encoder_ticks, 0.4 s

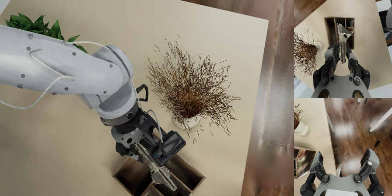R joints -88 -80 93 -125 -76 -3 64, 462 -244 193, 81 13 -58, 14 -99 -3, 121. L joints 135 53 -127 -104 13 -42 -14, 379 123 244, -6 -44 -90, -99 16 -1, 18. Camera 236 7 905, 36 27 -90, 60 -80 0
1048,1141,3107,621,1186,2017,2772,121,3585,2647,607,867,2199,1568,1886,18

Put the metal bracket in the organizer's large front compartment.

1048,1141,3107,621,1186,2017,2772,121,3477,2483,681,681,2310,1683,1835,0
